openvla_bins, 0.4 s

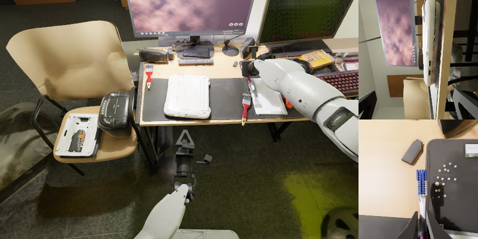R 348 -254 931, -3 -12 99, 100 -6 3, 10. L 23 73 718, 4 -86 51, -4 51 86, 89. Base. Camera 686, -1 -54 -84

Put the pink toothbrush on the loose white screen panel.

128 123 125 129 128 128 0 128 128 128 128 128 128 255 128 128 128
